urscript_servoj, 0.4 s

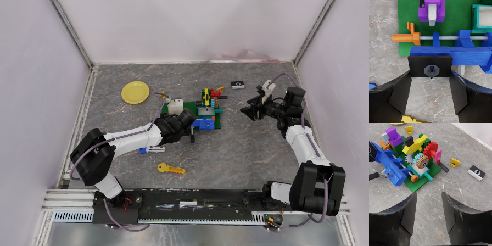R joints -8 73 44 -1 -54 -25, 345 -220 187, 61 73 -30, 77 -64 -1, 46. L joints -51 93 58 -23 -35 -42, 295 70 88, 71 2 -70, 3 -100 0, 65. Camera -160 0 962, 48 4 -88, 2 -100 -3
servoj([-0.1422, 1.2723, 0.7637, -0.0206, -0.9367, -0.4337]) # right
rq_move(120) # right
servoj([-0.8833, 1.6248, 1.0102, -0.3939, -0.6091, -0.7330]) # left
rq_move(64) # left

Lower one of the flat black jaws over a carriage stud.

servoj([-0.8833, 1.6241, 1.0075, -0.3909, -0.6098, -0.7330]) # left
rq_move(15) # left
